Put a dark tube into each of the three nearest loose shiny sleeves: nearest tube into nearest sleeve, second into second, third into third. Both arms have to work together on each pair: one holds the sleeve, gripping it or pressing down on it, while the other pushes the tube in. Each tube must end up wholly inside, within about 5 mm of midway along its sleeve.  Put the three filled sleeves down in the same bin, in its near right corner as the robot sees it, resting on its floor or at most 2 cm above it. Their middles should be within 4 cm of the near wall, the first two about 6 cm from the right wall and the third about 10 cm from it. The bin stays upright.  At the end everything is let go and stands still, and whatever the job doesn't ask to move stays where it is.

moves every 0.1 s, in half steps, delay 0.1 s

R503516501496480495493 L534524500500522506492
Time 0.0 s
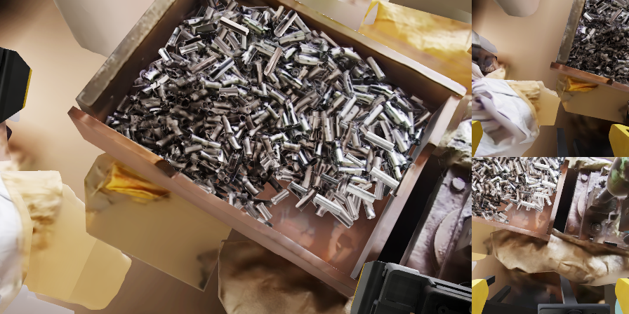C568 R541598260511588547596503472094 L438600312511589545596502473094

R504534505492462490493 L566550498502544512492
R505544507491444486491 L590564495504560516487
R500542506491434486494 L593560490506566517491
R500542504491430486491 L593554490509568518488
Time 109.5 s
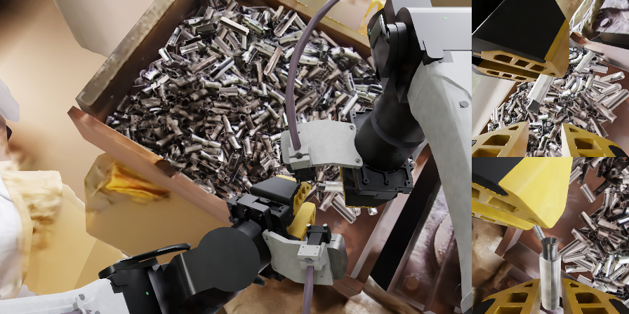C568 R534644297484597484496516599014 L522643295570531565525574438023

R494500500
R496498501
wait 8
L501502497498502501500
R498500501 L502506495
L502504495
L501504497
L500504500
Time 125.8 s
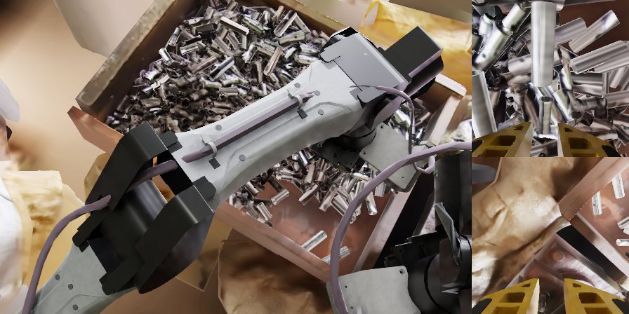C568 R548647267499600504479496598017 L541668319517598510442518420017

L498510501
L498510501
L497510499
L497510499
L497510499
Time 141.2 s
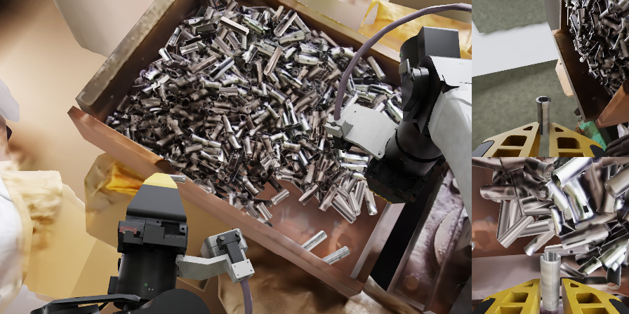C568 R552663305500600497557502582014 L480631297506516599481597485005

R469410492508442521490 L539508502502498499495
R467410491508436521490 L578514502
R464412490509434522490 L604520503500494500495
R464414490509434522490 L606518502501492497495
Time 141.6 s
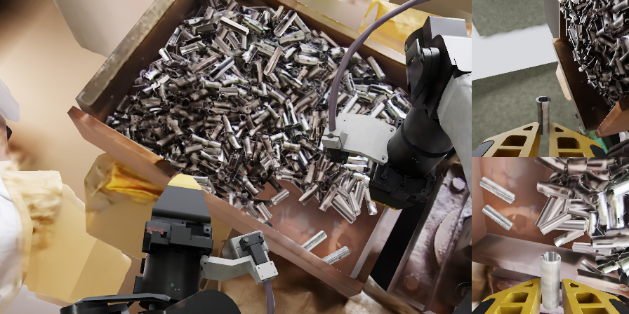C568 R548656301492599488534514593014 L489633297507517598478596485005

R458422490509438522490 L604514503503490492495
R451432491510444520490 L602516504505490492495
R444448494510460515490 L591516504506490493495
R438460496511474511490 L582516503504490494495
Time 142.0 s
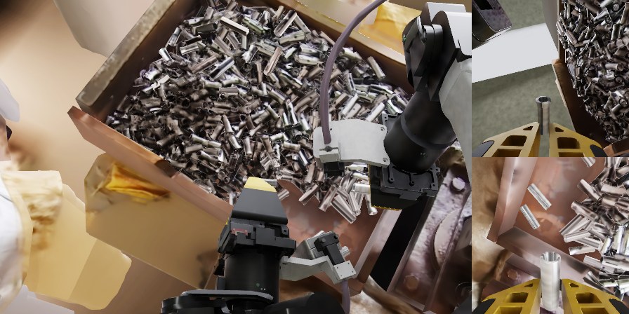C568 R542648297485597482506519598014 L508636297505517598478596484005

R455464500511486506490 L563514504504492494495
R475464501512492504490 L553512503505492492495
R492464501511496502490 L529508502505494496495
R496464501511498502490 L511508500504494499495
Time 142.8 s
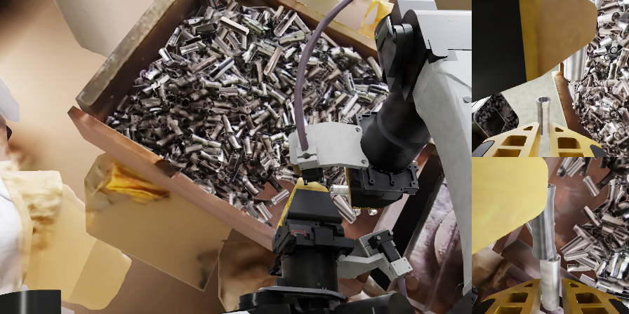C568 R536646297483597483497517598014 L520638298502516599481597485005

R499488503 L500506500
R499496503
hold
hold
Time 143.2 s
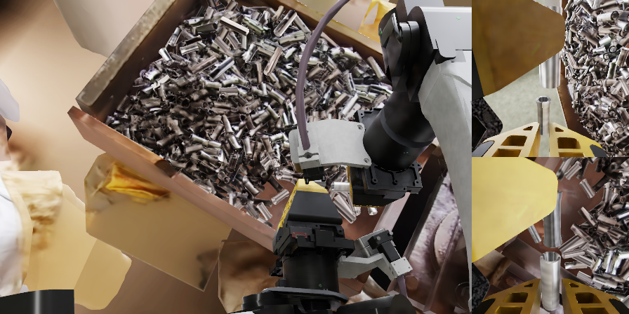C568 R536644297483597485496515599014 L520639298501515599481597486005

hold
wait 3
L506504498
L510506498
L512506498
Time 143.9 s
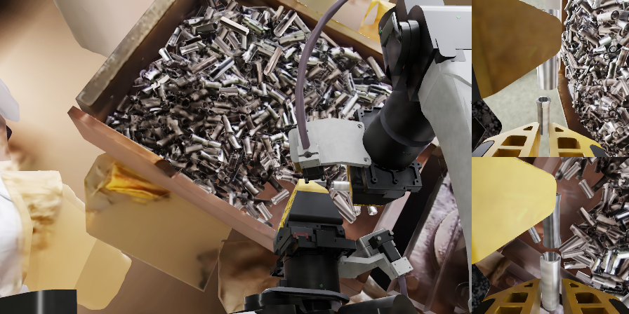C568 R536644297483597485496515599014 L520639298501515599480597486005

L506504498
hold
hold
hold
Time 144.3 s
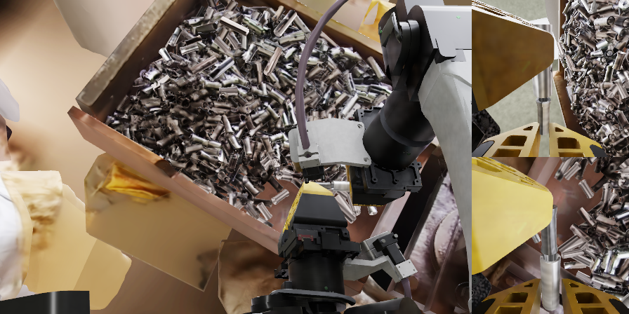C568 R536644297483597485496515599014 L522640297501515599480597486005

hold
hold
R499500498 L500498500501502504495
R493500498500496500490
R487500499
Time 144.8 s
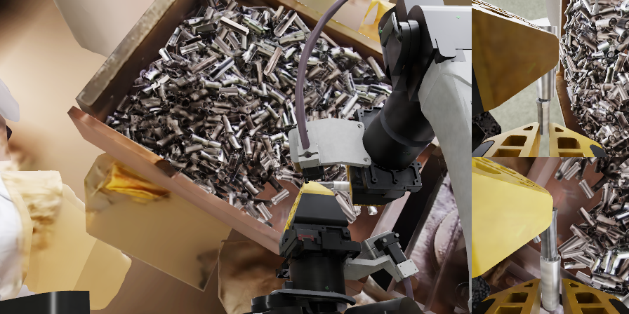C568 R536644297483597485496515599014 L522639297501515599482597486005

R489500498 L500506500498500507495
R493500498 L508508499
R496500500 L513504499
R499500498 L520500501499502492495
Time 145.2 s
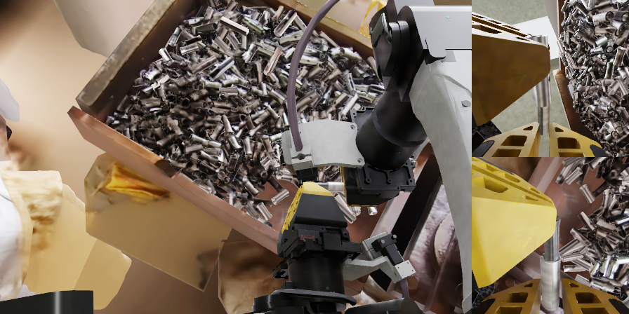C568 R534644297483597485494515599014 L522640297500514599476596486005

L522500500500502494495
R502500499 L524502501
L520500501
R502500499 L515498501
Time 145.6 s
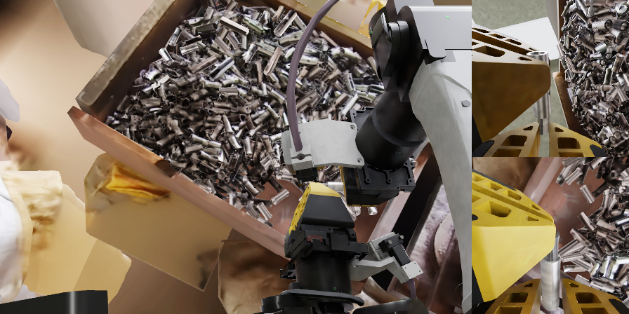C568 R534644297483597485494515599014 L524641297500514599477596486005

L511496500
L511496500
L509496501
L509496501
L509496501
L509496501
L509496501
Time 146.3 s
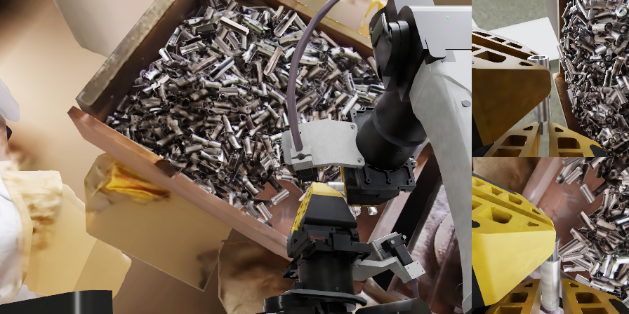C568 R534644297484597485494515599014 L524641297501514599478596486005

L506496500
R497502499 L504498500
R496502500 L504498500
R496502500 L504498500
R496502500
R500500500 L500500500500500500495
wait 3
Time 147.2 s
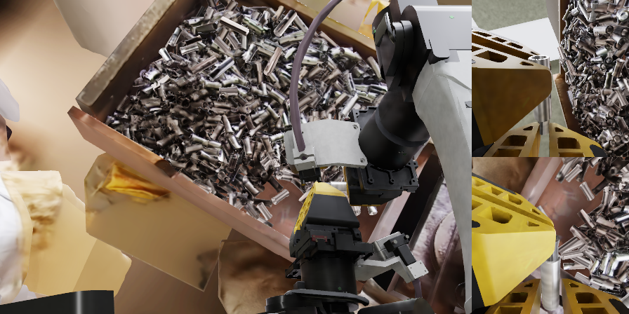C568 R535643297484598485494514599014 L525640297501514599478597486005

L498500501500500500514
L498500501500500500509
L496500500500500500509
R494502500 L495500498
R496502500 L481500496495506493509
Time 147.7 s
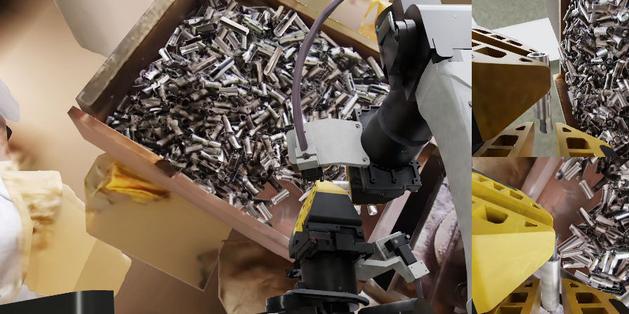C568 R535643297484598485494514599014 L525640297501514599479597486015

R495502498 L467498493488512485508
R489502498 L455502489466536457500
R490504502501500502490 L446502488448556430500
R492502501501502504490 L457514489435572414500
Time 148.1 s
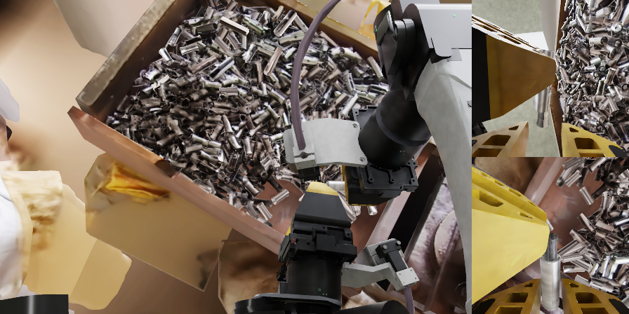C568 R534643297481597485494514599014 L522639296515521597495598480024

R494502500500502504490 L474536488427580410500
R494502502500502504490 L500554478440570437500
R494502502500502504490 L519560467452556465500
L518548463468538484500
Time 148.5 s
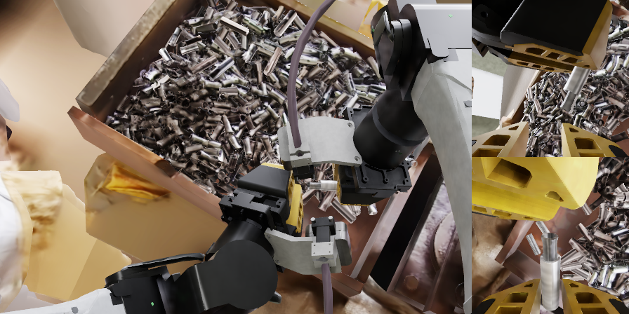C568 R531642297477596485494514599014 L518637298556528578526583451024

R503504501 L501538476478520493500
R507506502 L484540487485508501500
R509506501 L476538494489502504500
R509506501 L473536497491498505500
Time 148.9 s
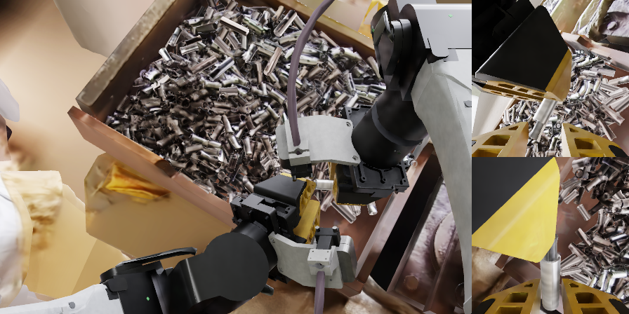C568 R530642297474595485494514599014 L523638294568530567525577441024

R509506501 L472536500491496505500
R509506501 L479524502493496505500
R509506501 L487512501
R509506501 L492504501
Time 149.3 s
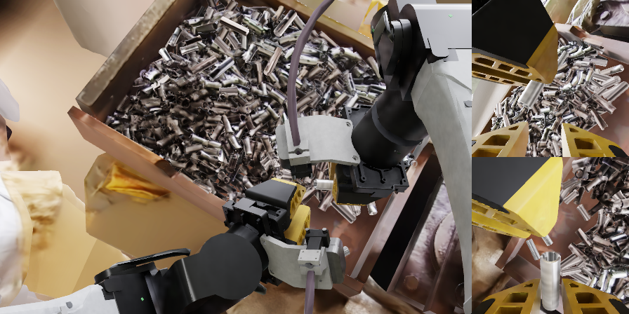C568 R530642297474595485494514599014 L520643294567534567523575439024

R509506501 L496500500
R506504500 L498496501
R504504500 L498496501
R503504501
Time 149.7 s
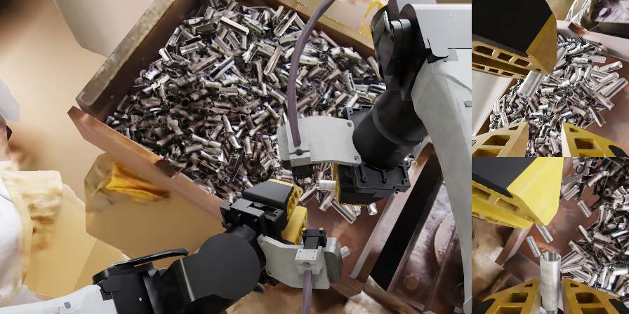C568 R531642297476596485494514599014 L519643294566534567524575438024

hold
hold
hold
hold
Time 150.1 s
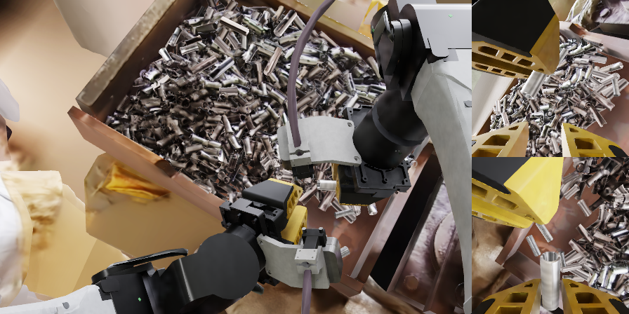C568 R531642297476596485494514599014 L519643294566534567524575438024

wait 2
R527502486 L459496509
R553502471 L418490516
R568502448505498496490 L412486521493500503493
R569490435514492492490 L434484517486502508493
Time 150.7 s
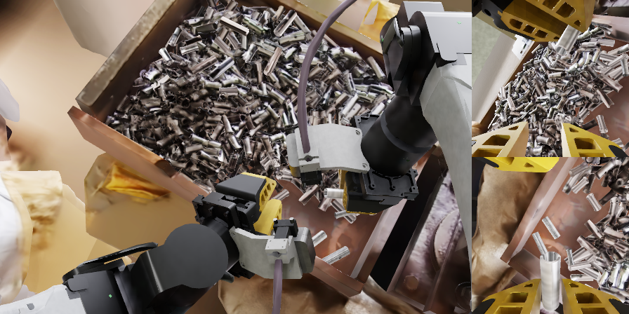C568 R535645294476595482496518598014 L509643297563536569525574438022

R555480415522484485490 L475490514469498514500
R546482401525480482490 L506488515457494516500
R541490390526478477490 L536466522450488510500
R542494386525478475490 L546462530445482508500
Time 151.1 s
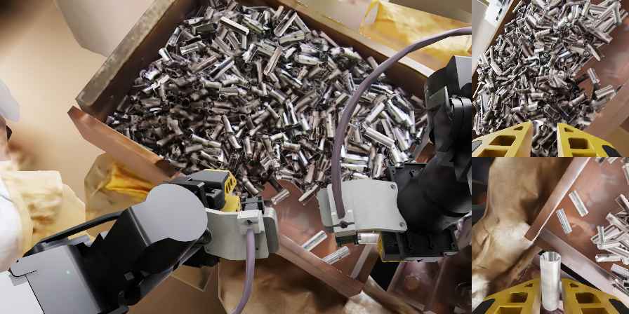C568 R543645280483598490492509599014 L500645299552560561516563424017

R544496387524476474490 L555482522444480511500
R544500387524476474490 L564496516444480511500
R534500427516482479490 L585516504450480509500
R521498466508486486490 L600530494452480510500
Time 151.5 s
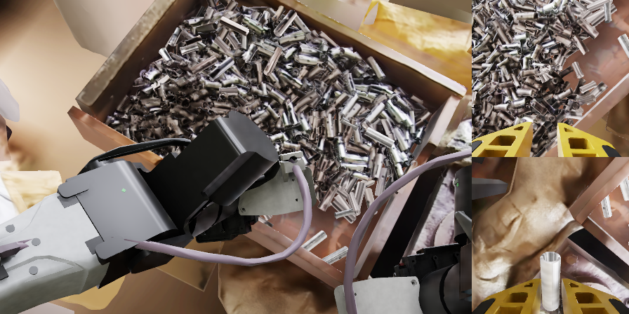C568 R549645261495600502484497599014 L505644301535583543518539410017

R512500491502492493490 L620550478456482508500
R509500495500494496490 L640564462460484507500
R507500495 L628570460466486507500
R507500497 L611572466472486506500
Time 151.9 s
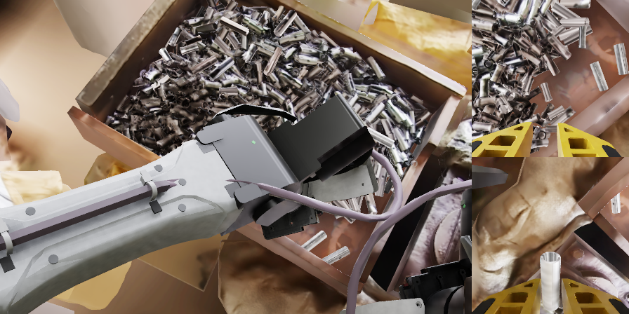C568 R550645259498600503480496598014 L521653299523594525524519405017

R506498498 L576566481482490503500
R504498499 L555562492488494502500
L535542495494498500500
L531522497
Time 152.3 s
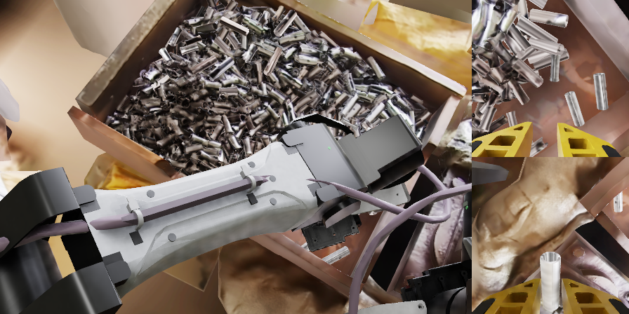C568 R551645258499600504479496598014 L530664296517597516529511405017

L528510496
L528506496
L526506496
L526508494
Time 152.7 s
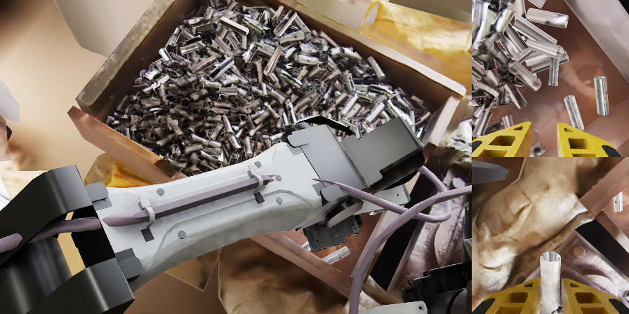C568 R551645258499600504479496598014 L530665297517597516529510405017

L519510493
L512508493
L507504497
hold
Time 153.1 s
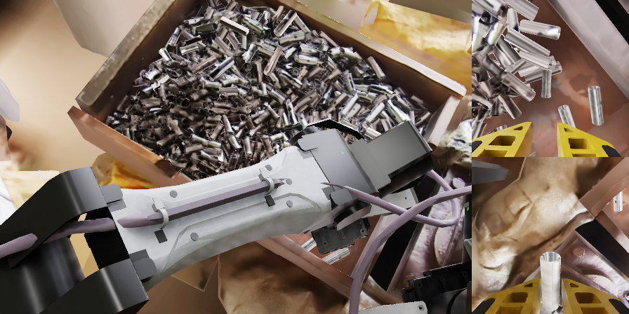C568 R551645258499600504479496598014 L533666296518597515528510405017

hold
hold
L505508502
L510516505
L510520505502502499500
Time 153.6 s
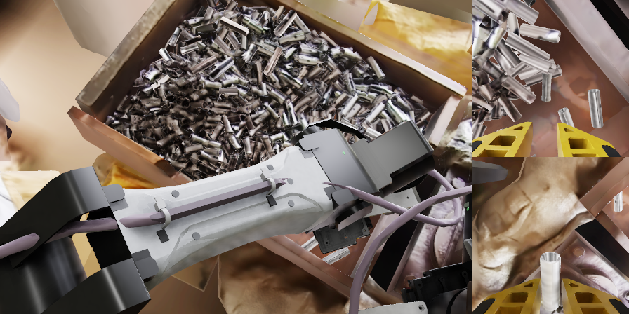C568 R551645258499600504479496598014 L534666296519597515528510405017

L505516502
L500514500
L498516501
L497522499
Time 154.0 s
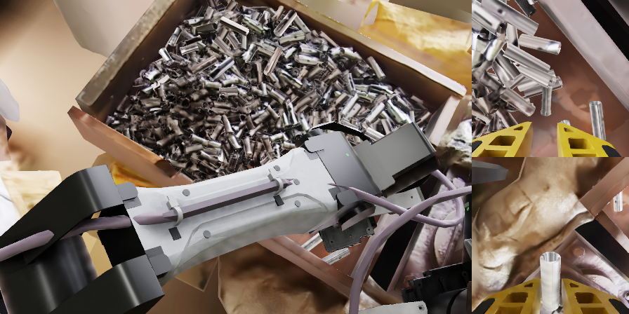C568 R551645258499600504479496598014 L536668297520597516528510405017

L496526500
L496520500
L493514498
L493510498
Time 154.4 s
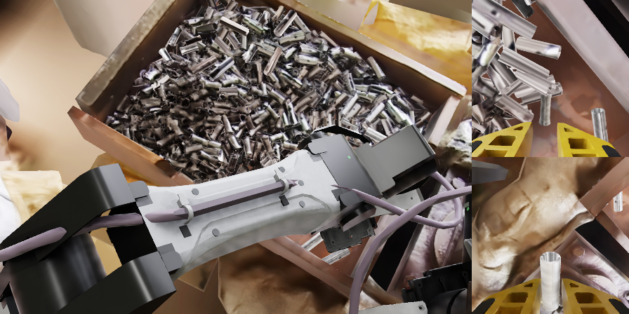C568 R551645258499600504479496598014 L537671297520597516528510405017

L493508498
L493508498
L493508498
L493508498
L493508498
L493508498
L493506498
L493506498
L496504500
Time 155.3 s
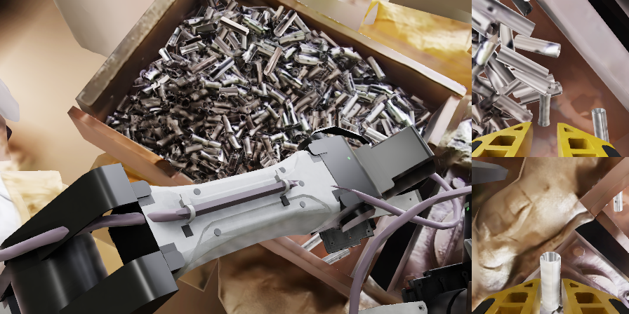C568 R551645258499600504479496598013 L536671297520597516528510405017

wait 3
L498504501501502502500
L497506503501504504500
L499512503
L501514504
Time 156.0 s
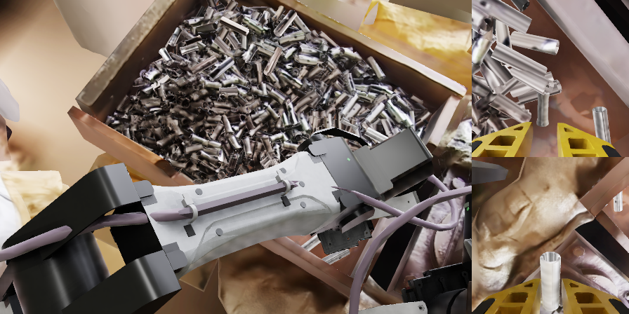C568 R551645258499600504479496598013 L536673297519597515526510404017

L502514506
L502510506
L501506504
L500502504
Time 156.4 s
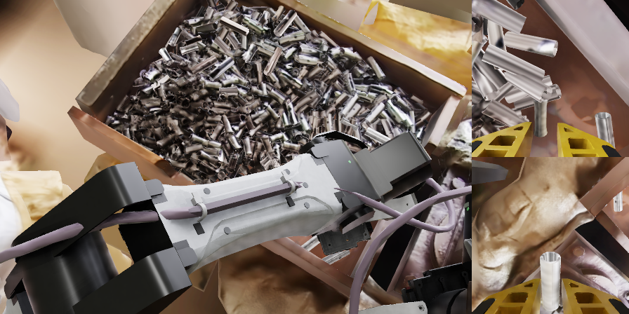C568 R551645258499600504479496598013 L536675297518597515525510404017

L500502504
L499502503
L499502503
L499502503
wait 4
L494502502501498502500
L491504504501498504500
L493502503
L493502503
L494502500
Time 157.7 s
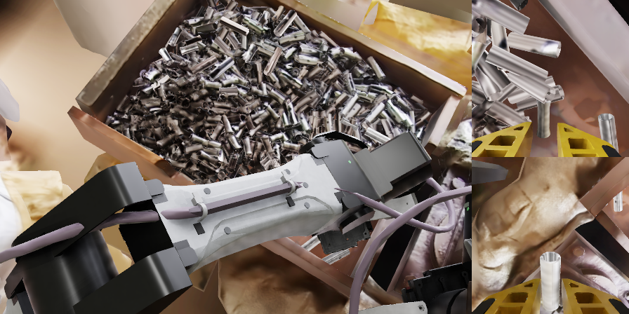C568 R551645258499600504479496598013 L536675298518597516526512404017

L494502500
L494502500
L494502500
L496502500
L495502498
L495502498
L495502498
L497502497
L497502497
hold
L495502498499500503500
L492504497
L493502498
L492502497
L494502496
L494504496
L494504496
L493502498
L493504498
L494502496
L494502496
L494502496
L494502496499500503483
L492502497499500503483
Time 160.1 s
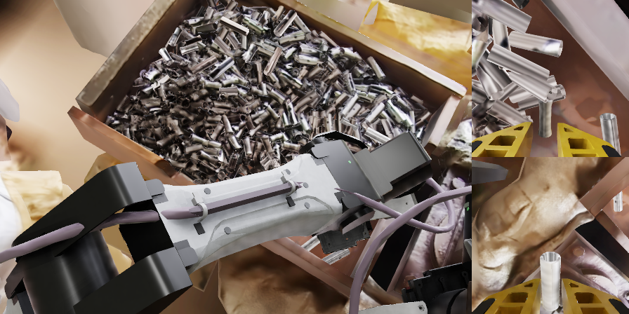C568 R551645258499600504479496598013 L536675298517597518526513404012

L496504495496500501495
L497502493496500501495
L497502493496500501495
L498502494
L496502495
L498502494
L498502494
L498502494
L498502494
L498502494
L506484500499500496495
L517464504502500493495
L502448495500500496495
L492432490501500497495
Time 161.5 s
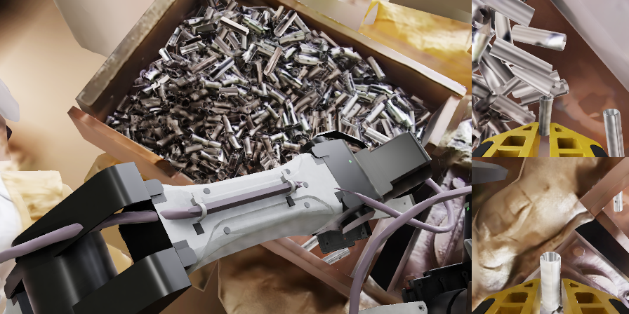C568 R551645258499600504479496598013 L534675298515597517526513404006

L461414500512504498495
L442396511524506495495
L415378528538512494495
L392378541548516497495
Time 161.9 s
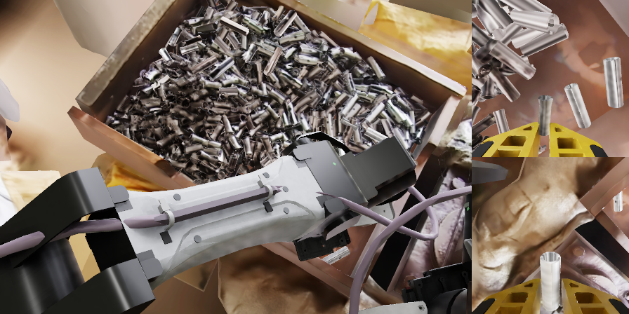C568 R551645258499600504479496598013 L524669295508598519523516404006

L390388548556518502495
L399392549563518504495
R489498543492506507490 L424398537569520506495
R479496585486512514490 L436404529572522509495
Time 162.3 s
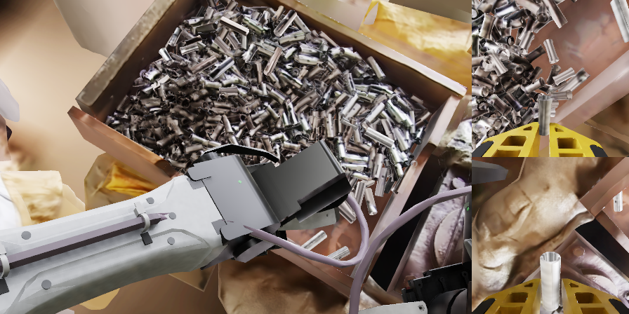C568 R551645259499600503479496598013 L504657298507591540514539409006

R471490625482518520490 L452408520574520515495
R461488633483520524490 L462410508575522516495
R456486637484522525490 L470408505579520515495
R453488636484522525490 L465406505579518515495
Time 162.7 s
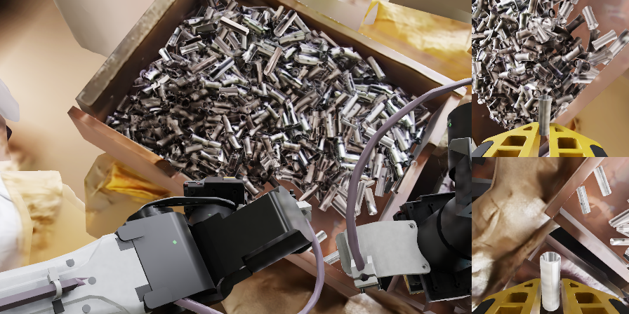C568 R549645277490599492486506599013 L496650298508573568500568427005

R448490616485518523490 L462404502577516518495
R443494597488516520490 L459406499578516519495
R437494558494512513490 L455408496577514522495
R433496532497508510490 L452412493575514527495
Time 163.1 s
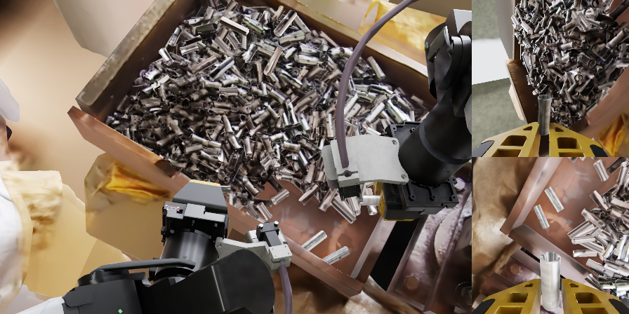C568 R543644294480597485493514599013 L492641297516543589490590458005

R449496511498506507490 L503442497551506528495
R468496510500504504490 L555474498529500530495
R482498509 L601496500513498518495
R486498509 L624482504510498498495
